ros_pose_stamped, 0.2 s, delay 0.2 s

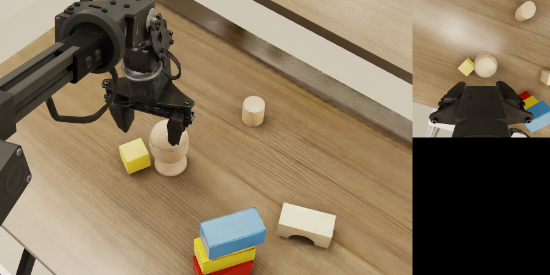R 286 101 104, 2 0 -100, 35 -94 1, 49. Camera 25 -189 601, 46 37 -80, 63 -78 0
pose: {position: {x: 0.2858, y: 0.1006, z: 0.1039}, orientation: {x: 0.984, y: 0.177, z: 0.009, w: 0.002}}
gripper: {position: 0.0486}

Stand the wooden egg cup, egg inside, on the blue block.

pose: {position: {x: 0.2827, y: 0.1020, z: 0.0992}, orientation: {x: 0.986, y: 0.168, z: 0.004, w: -0.002}}
